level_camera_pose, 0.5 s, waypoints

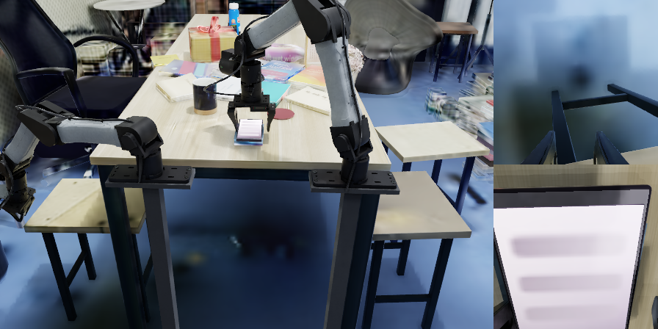R 16 546 1166, 3 100 1, 100 -3 -6, 89. L -747 873 1176, -23 96 17, 13 -14 98, 26. Camera 580, 0 50 87, 100 0 0
R504636542503600501600497494089 L313718544477596517513486598026

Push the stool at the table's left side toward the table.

R511623543501600501600499495090 L321728544487596523519479596026
